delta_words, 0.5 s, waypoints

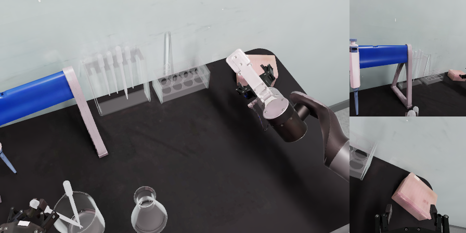R 214 691 601, -6 47 88, 76 -55 35, 70. L -255 603 209, 17 18 97, 97 -19 -14, 7. Camera 796, 0 83 56, 100 0 0

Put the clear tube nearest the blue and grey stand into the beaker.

R right 0 tipaway 0 open 1 L right 1 down 1 tipaway 0 open 12
